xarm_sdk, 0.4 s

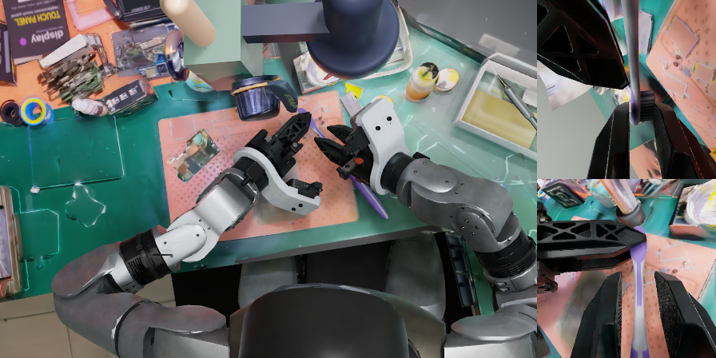R 232 12 72, 45 74 -49, 59 -66 -46, 21. L 252 44 60, 65 -53 -55, -29 49 -82, 14. Camera 154 -12 865, 3 13 -99, 0 -99 -13
right.set_servo_cartesian([232.1, 12.5, 72.4, -137.0, -47.6, 7.2])
right.set_gripper_position(217)
left.set_servo_cartesian([251.7, 43.6, 59.7, -123.8, 9.5, -135.7])
left.set_gripper_position(146)

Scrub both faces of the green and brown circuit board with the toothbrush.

right.set_servo_cartesian([231.7, 15.1, 63.7, -137.6, -47.5, 7.2])
right.set_gripper_position(210)
left.set_servo_cartesian([251.5, 43.4, 59.8, -123.8, 9.4, -135.7])
left.set_gripper_position(0)
